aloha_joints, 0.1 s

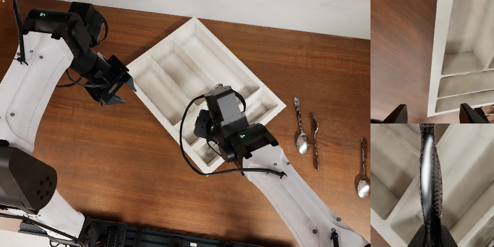R joints 32 96 64 -29 -3 39, 338 -25 114, 37 30 -88, -5 -94 -34, 9. L joints -1 111 103 -84 23 -50, 362 186 177, -5 -40 -91, 79 -58 21, 39. Camera 152 6 747, 26 4 -96, 15 -99 0
[-0.012, 1.944, 1.804, -1.465, 0.408, -0.877, 0.42, 0.562, 1.670, 1.115, -0.511, -0.053, 0.686, 0.09]

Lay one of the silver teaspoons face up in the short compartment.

[0.005, 1.959, 1.790, -1.415, 0.212, -0.777, 0.42, 0.578, 1.803, 1.312, -0.692, -0.040, 0.872, 0.00]
